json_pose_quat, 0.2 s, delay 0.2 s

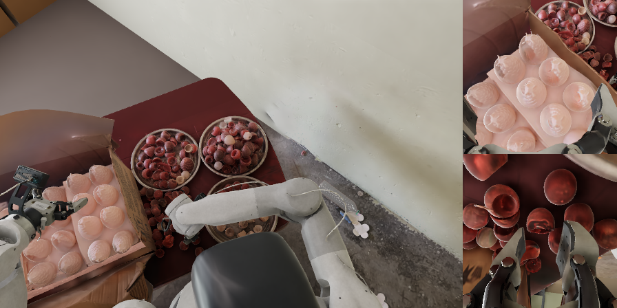R 287 164 36, 3 13 -99, -75 -65 -11, 35. L 360 439 342, 75 -30 -58, -39 -92 -2, 126. Camera 43 17 1169, 42 -3 -91, -9 -100 -1
{"right": {"position": [0.287, 0.164, 0.036], "rotation": [0.066, -0.909, 0.410, 0.015], "gripper": 0.035}, "left": {"position": [0.360, 0.439, 0.342], "rotation": [0.082, 0.872, -0.179, 0.449], "gripper": 0.126}}

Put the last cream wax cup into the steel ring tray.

{"right": {"position": [0.298, 0.179, 0.065], "rotation": [0.091, -0.953, 0.288, 0.027], "gripper": 0.034}}
